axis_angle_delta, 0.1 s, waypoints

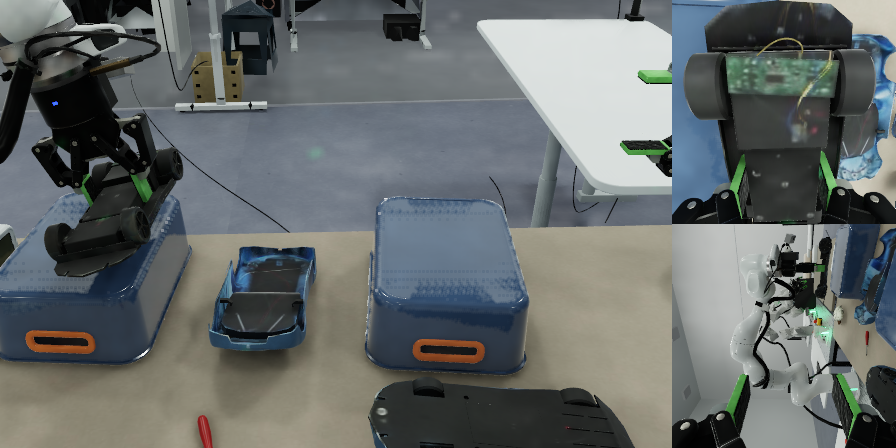R 571 -314 304, 2 100 0, 0 0 -100, 76. L 658 274 166, -1 -26 -97, -7 -96 26, 62. Camera -85 34 571, 86 -3 -52, -4 -100 0

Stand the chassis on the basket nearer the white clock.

right position: -0.2 -0.1 0.0; rotation: -0.86 0.47 -0.19 1.0; gripper: 7.6
left position: 0.9 2.5 -1.1; rotation: 0.99 -0.08 -0.08 7.5; gripper: 2.1
